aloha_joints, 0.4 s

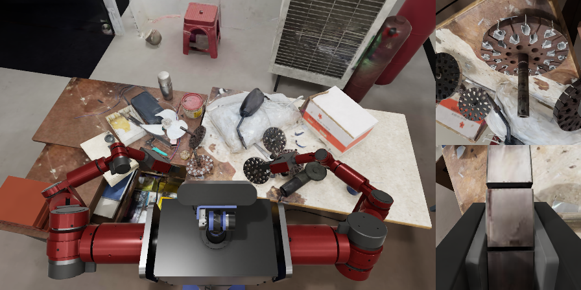R joints 148 -51 8 67 -53 47 -42, 431 -240 121, 13 77 -63, 68 -53 -51, 14. L joints -119 -56 150 -116 -54 59 158, 403 204 173, 13 -64 -75, 67 62 -42, 77. Camera -141 4 1255, 52 -1 -85, 0 -100 1
[-2.077, -0.981, 2.611, -2.024, -0.935, 1.038, 2.754, 0.99, 2.582, -0.886, 0.135, 1.170, -0.922, 0.820, -0.727, 0.18]

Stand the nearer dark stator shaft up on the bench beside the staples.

[-2.077, -0.981, 2.611, -2.024, -0.935, 1.038, 2.754, 1.00, 2.580, -0.867, 0.203, 1.243, -1.008, 0.840, -0.619, 0.00]
